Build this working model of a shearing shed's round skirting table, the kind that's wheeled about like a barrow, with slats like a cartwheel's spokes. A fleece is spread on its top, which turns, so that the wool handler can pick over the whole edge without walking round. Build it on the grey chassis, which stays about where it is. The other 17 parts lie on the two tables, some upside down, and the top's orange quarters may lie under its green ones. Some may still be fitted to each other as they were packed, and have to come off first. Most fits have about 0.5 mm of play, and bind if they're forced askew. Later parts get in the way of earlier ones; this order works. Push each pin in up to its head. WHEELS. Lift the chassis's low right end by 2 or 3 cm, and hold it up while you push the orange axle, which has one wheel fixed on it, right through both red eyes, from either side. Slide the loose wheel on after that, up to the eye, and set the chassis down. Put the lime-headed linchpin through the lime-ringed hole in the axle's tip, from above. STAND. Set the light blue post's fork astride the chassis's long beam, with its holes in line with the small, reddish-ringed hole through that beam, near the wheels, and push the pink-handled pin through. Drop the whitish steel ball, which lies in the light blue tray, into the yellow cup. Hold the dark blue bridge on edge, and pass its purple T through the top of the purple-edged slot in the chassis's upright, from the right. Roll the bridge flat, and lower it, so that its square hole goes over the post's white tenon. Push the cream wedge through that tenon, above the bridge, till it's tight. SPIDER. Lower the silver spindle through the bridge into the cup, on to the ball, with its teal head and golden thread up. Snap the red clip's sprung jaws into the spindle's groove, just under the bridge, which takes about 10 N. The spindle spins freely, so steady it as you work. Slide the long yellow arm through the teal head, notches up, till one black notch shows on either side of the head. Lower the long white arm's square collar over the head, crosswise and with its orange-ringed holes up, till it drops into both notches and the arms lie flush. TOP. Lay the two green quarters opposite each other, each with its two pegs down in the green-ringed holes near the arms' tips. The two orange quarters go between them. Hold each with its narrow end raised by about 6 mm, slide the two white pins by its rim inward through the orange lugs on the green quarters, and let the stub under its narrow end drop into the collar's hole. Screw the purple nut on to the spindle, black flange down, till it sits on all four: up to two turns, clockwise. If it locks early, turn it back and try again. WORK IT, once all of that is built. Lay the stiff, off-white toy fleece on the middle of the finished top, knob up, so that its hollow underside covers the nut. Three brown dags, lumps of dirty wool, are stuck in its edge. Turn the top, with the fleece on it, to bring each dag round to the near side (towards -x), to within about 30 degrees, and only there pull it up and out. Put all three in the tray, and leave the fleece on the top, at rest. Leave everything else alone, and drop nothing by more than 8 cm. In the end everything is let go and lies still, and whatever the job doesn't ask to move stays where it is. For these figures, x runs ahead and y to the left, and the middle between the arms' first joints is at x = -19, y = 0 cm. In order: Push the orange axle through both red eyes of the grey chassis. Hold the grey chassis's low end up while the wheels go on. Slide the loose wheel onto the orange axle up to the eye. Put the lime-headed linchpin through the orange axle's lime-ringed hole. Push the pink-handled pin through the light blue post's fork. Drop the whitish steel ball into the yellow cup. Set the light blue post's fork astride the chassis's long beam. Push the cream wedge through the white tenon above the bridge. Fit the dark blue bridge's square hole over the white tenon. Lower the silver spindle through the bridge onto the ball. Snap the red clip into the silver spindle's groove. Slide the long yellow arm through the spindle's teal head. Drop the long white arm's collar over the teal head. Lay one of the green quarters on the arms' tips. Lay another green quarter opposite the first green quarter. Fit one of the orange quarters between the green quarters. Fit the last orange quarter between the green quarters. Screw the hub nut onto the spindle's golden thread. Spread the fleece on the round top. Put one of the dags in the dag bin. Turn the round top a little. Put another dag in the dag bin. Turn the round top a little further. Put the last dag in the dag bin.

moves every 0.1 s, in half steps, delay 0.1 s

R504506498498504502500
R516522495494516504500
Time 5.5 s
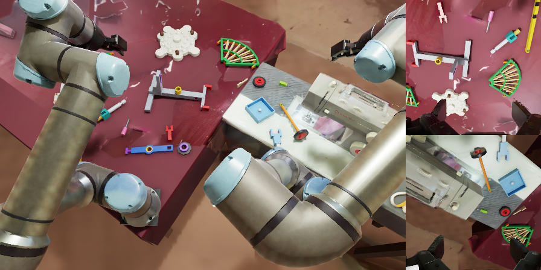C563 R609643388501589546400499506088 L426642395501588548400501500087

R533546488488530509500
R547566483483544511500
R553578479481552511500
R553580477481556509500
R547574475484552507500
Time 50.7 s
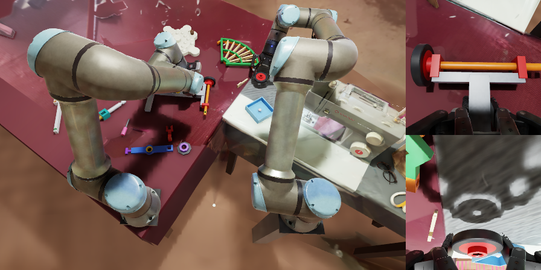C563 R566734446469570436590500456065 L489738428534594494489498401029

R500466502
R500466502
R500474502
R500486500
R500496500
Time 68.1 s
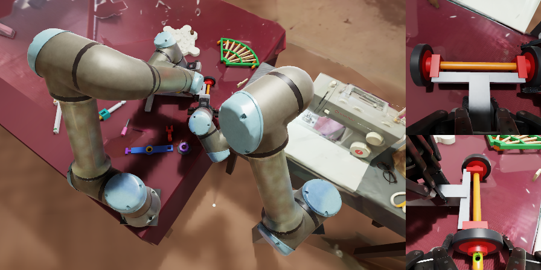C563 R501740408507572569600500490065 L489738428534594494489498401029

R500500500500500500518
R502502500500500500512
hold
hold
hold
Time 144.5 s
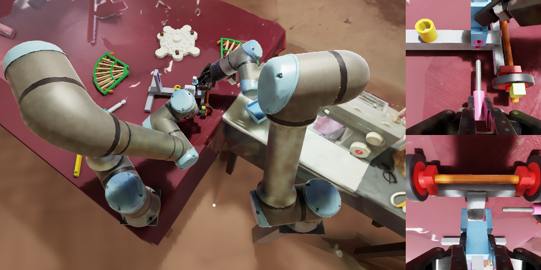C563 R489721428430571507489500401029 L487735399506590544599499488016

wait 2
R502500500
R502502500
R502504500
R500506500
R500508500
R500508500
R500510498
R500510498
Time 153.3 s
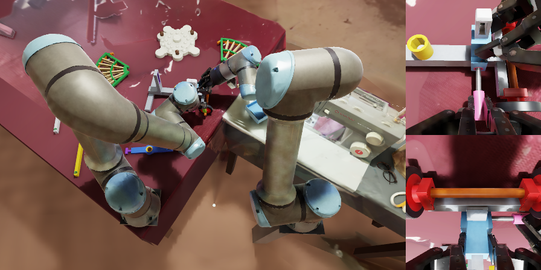C563 R489728428430571507489500401032 L488737409505590544599499489016

L503500510
L503500512
L501500514
L501500514
L501500514
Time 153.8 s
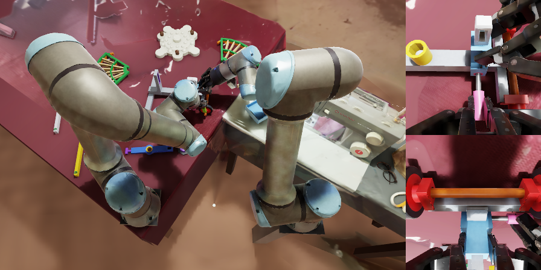C563 R489728428430571507489500401032 L488737411505590544599499489016

L503500512
L503500512
L500500506
L500500506
L500500506
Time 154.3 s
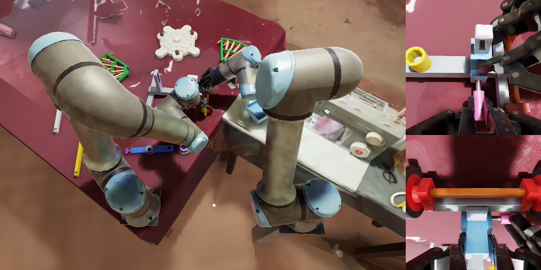C563 R489728428430571507489500401032 L488737414505590544599499489015

L500500506
L500500506
L500500506
L500500506
L500500504
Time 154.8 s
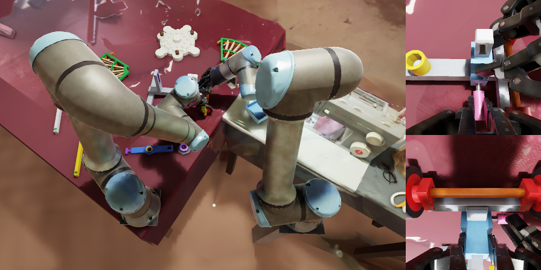C563 R489728428430571507489500401032 L488737415505590544599499489015

L500500504
L500500506
L500500504
L500500504
L500500504
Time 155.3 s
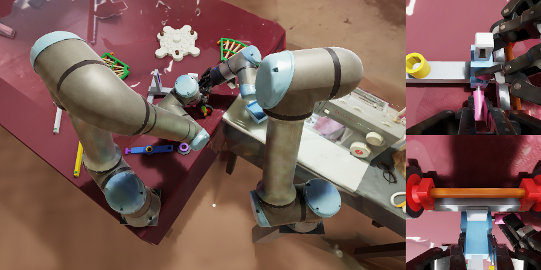C563 R489728428430571507489500401032 L489737416505590544599499489015

L500500506
L500500504
L500500504
L500500504
L500500506
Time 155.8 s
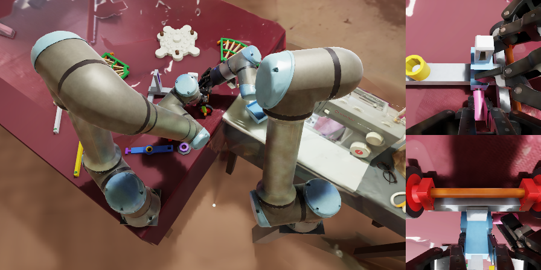C563 R489728428430571507489500401032 L489737417505590544599499489015

L500500504
L500500504
L500500504
hold
hold
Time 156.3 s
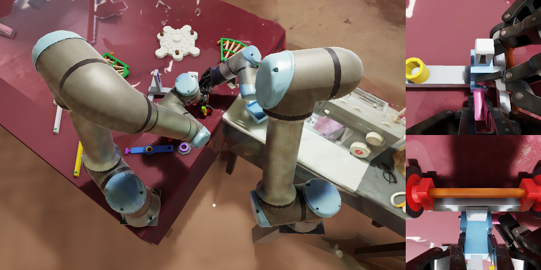C563 R489728428430571507489500401032 L489737418505590544599499489015

hold
hold
L500500500500498500514
L500500500502498500509
L500500500502498500509
hold
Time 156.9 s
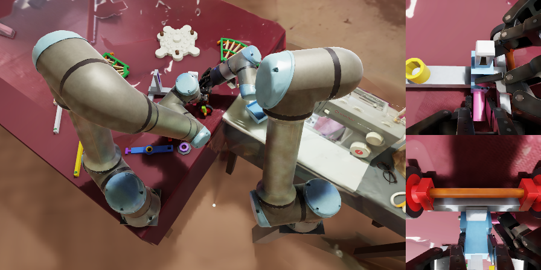C563 R489728428430571507489500401032 L489737418505589544599499490024

hold
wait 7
L500494496
L500488494
R502498500 L499478488
R506496500 L499474486
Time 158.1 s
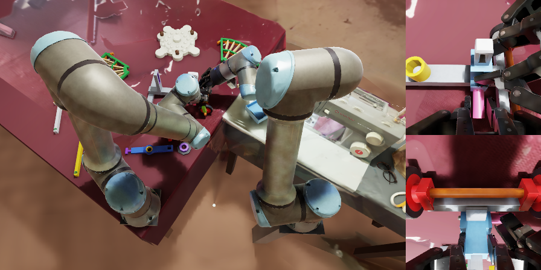C563 R489728428430571507489500401032 L489736417505589544599499490024

R508492498 L497470482
R506494498 L497478488
R512488497500500500506 L497476488500500500510
R518484499500500500506 L499476486500500500510
R524478499500500500505 L499470482500500500509
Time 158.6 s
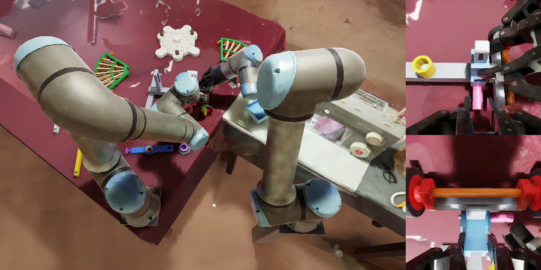C563 R492725428430571507489500401038 L488730414505589544599499490034

R516486497 L499480488
R514484497 L498486494500500500509
R514484497 L498492496500500500509
R518478499 L498490496500500500509
R518482497 L500492496
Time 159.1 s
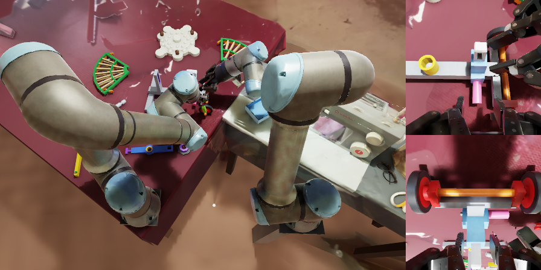C563 R495722427430571507489500401038 L488727412505590544599499490043

R516482497 L500492498
R514486497 L500494498
R508490500 L500494498
R504490500500500500486
R500488500500500500486
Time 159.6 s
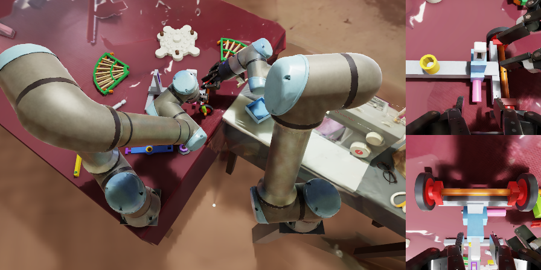C563 R498719427430571507489500401037 L488726411505590544599499490043

R500484500500500500487
R502486500
R502488500
R502488502
R500490502
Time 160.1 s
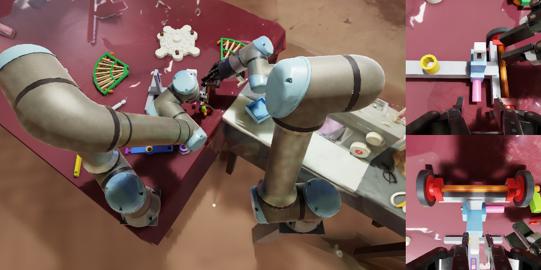C563 R498716427430571507489500401024 L488726411505590544599499490043

R500490502
R500492500
R500490500
R500492500
R500492502
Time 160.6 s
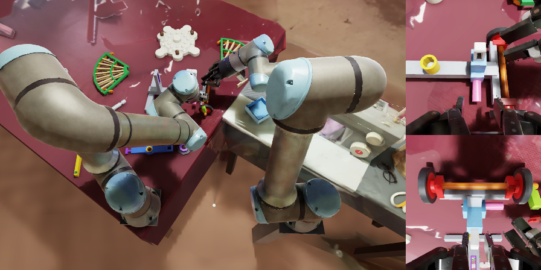C563 R498714427430571507489500401024 L488726411505590544599499490043

R500494502
R500492502
R502492500
R502492500
R502494500
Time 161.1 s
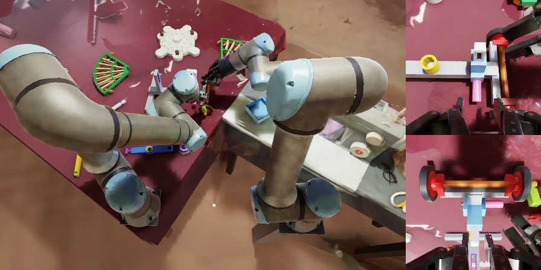C563 R498713427430571507489500401024 L488726411505590544599499490043

R500494502
R500494502
R500492502
R500494500
R500496500
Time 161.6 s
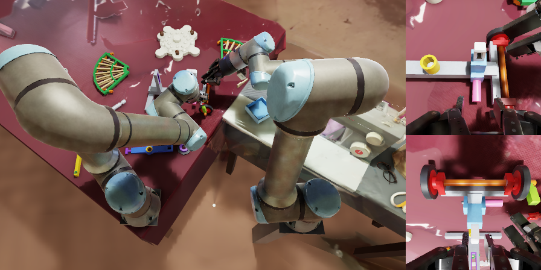C563 R498712427430571507489500401024 L488726411505590544599499490043

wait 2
R504502504
R515512511506494492500
R529526524511488483500
R546540533516478471500
R560548541518470465500
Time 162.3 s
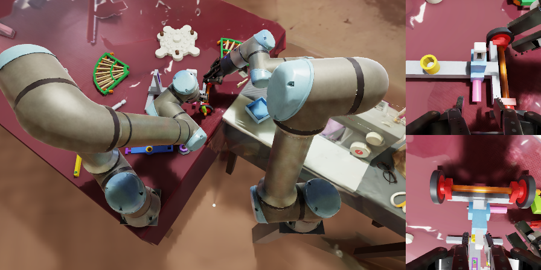C563 R501714429434575507494505400024 L488726411505590544599499490043

R577552544518462459500
R587552545517458457500
R597548542515452455500
R601542540511448455500
R602536536508446457500
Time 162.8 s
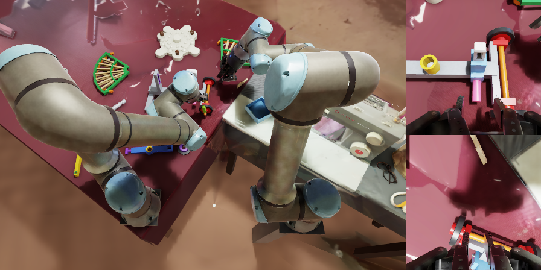C563 R520724439460591502529515405024 L488726411505590544599499490043

R598528530504448460500
R590520525502452466500
R575512520498458470500
R557508513497468478500
R537506508497480486500
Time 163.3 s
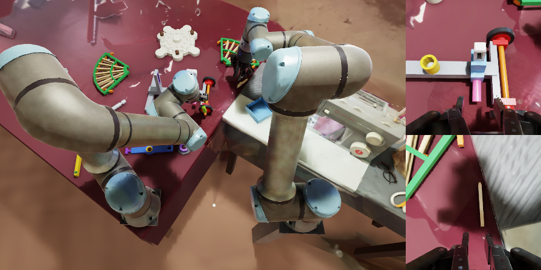C563 R539729445487599494564504424024 L488726411505590544599499490043

R516504503498492494500
R504504500
hold
hold
hold
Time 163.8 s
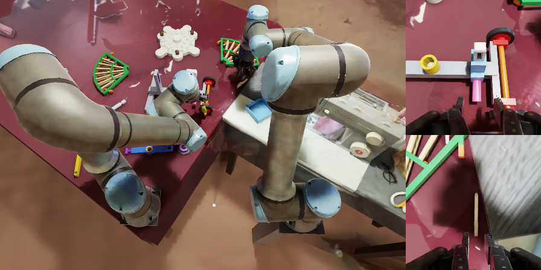C563 R543729446492599493569500428024 L488726411505590544599499490043

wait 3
L500500502500502500500
L500496502500506502500
L502492502500514506500
L504488502501520510500
L504482502503528514500
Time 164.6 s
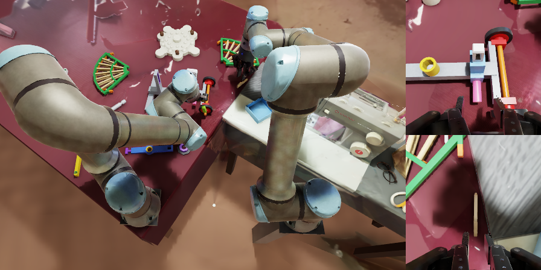C563 R543730446492599492569500428024 L488725411505590544599502485043

L504478502503534516500
L504474504503540520500
L504472504501542522500
L504470504501546522500
L504466502503550524500
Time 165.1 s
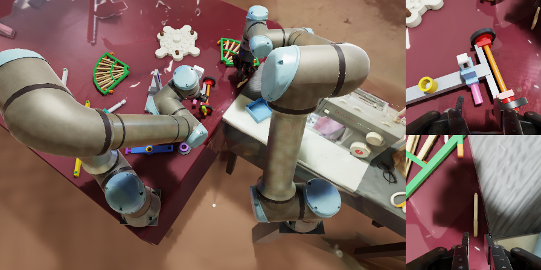C563 R543730446492599492569500428024 L489720412505590544589516458043

L504464502503554524500
L502462502504554526500
L502462502504556528500
L500462500504556528500
L500462500504556528500
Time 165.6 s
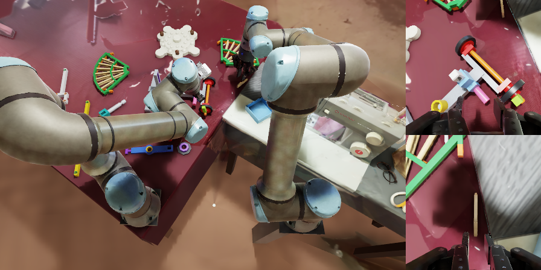C563 R543730446492599492569500428024 L489713412505590544559533426043

L500462500504554526500
L500464500504552526500
L500466500503550524500
L500466500503546522500
L498470498503542520500
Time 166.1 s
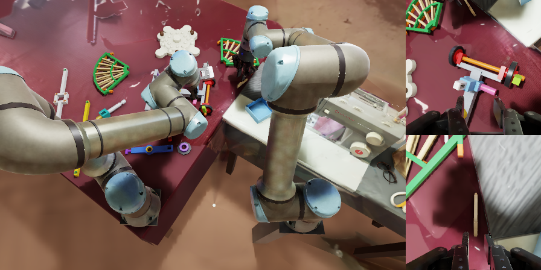C563 R543730446492599492569500428024 L489705412505590544517543411043

L498472498503536518500
L498476498501532516500
L500480500501526514500
L500486498501520510500
L500490498502512506500
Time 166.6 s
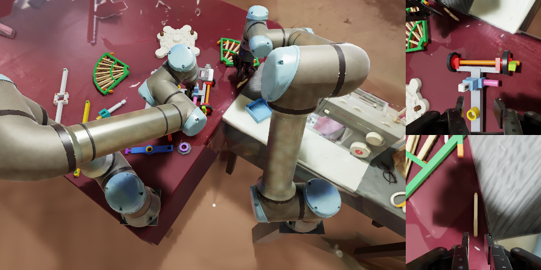C563 R543730446492599492569500428024 L488700411505590544488544411043

L500494500
hold
hold
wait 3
L500506496498504504500
L498510492496510508500
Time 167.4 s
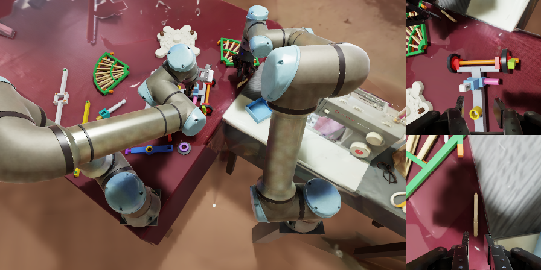C563 R543730446492599492569500428024 L488699411505589544484545412043

L495518486495518512500
L493522482495522516500
L491528477493528520500
L488532473491532525500
L486536469488538527500
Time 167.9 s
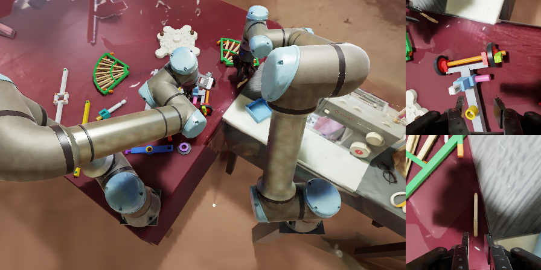C563 R543730446492599492569500428024 L486703408501591540465538414043

L484540465486542531500
L480542461484548533500
L478544459484552533500
L473544457482554533500
L473544453480556535500
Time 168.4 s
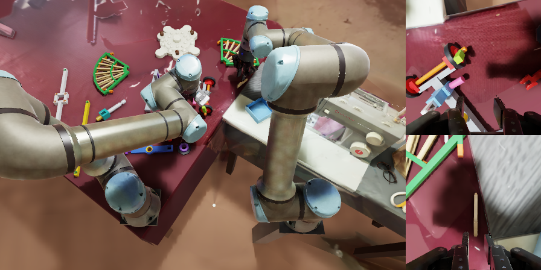C563 R543730446492599492569500428024 L482712400491595531430516430043

L469542452476560535500
L467542450474562536500
L463542450472564536500
L461540448470564536500
L457536448468566536500
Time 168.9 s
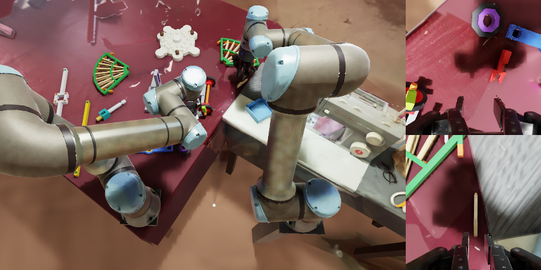C563 R543730446492599492569500428024 L474722389476595521406483471043

L455532449466566534500
L453530449464566532500
L453528451462564530500
L451524451460562530500
L451520451460560528500
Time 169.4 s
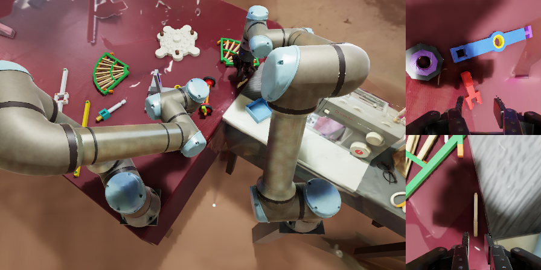C563 R543730446492599492569500428024 L464729377460591511413459527043

L451516455460560528500
L453514457459558526500
L454510461457554525500
L454508463459550522500
L456506465459546520500
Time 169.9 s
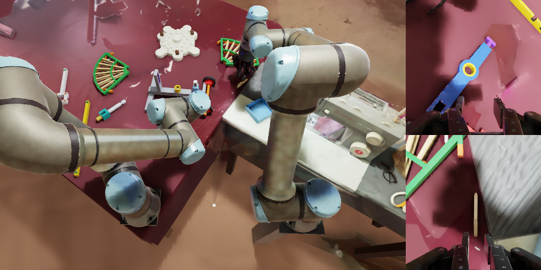C563 R543730446492599492569500428024 L453732368445583504446460574043

L458504466461544520500
L462500472463538518500
L464498474467534516500
L469498478469530514500
L473498480473528512500
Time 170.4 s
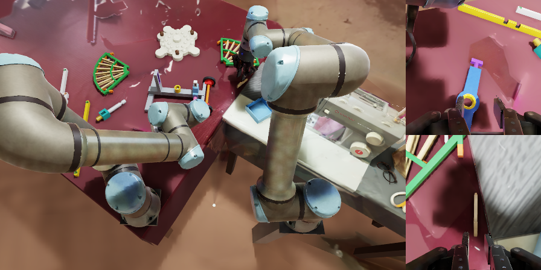C563 R543730446492599492569500428024 L444732361434575500477479595043

L479498483477522509500
L481498487480518507500
L487498491486512507500
L492498494490508505500
L498498496
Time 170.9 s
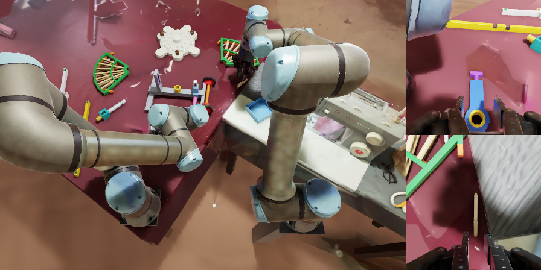C563 R543730446492599492569500428024 L439732358429570499493494600043

hold
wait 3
R500510500 L494506500
R500518500 L488514503
R500528500 L480522503498498498500
R498530500 L476524503
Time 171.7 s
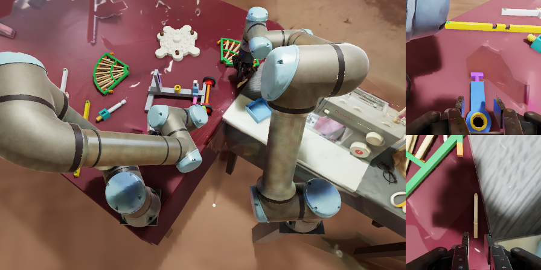C563 R543732446492599492569500428024 L438733358429570499494495600043

R498532500 L474524502496498498500
R498532498502500498500 L474524502496500500500
R500522498 L482516501
R500520498 L482516501
R500522500 L480518499
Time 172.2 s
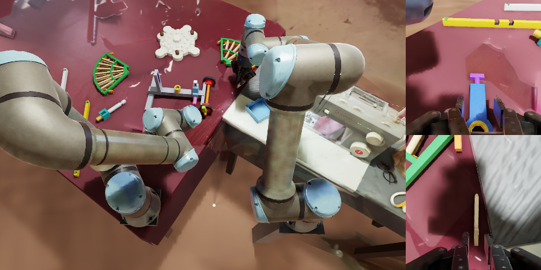C563 R542738446493600493569500428024 L433738358430571496493498600043

R498528498 L474524500498500500500
R498528498 L476524499
R498526498 L478522499
R500518500 L484516499
R500512500 L488508499
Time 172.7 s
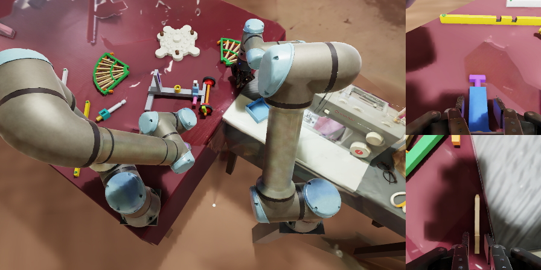C563 R542743445493600493569500428024 L429743358430571496492499600043

L494502500
hold
R500500500500500500476 L498500500500500500460
R500500500500500500476 L500500500500500500460
R500500500500500500478 L500500500500500500460
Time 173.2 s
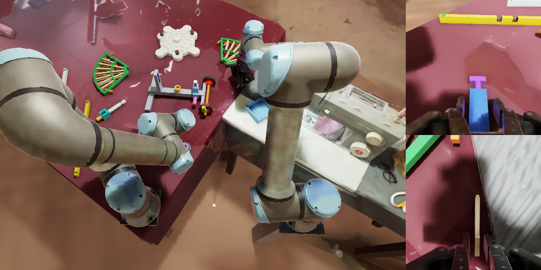C563 R542744445493600493569500428015 L428743358430571496493499600034

R500500500500500500493 L500502500500500500473
R500500500500500500494 L500502500500500500474
R500500500500500500494 L500500500500500500474
L500500500500500500474
L500500500
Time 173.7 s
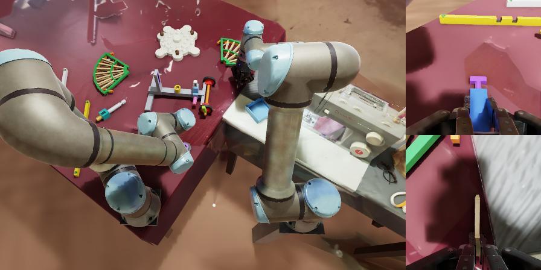C563 R542744445493600493569500428007 L428743358430571496493499600026

L500496500
hold
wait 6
R500496500 L500496500
R500490500 L500490500
R500478500 L500480500
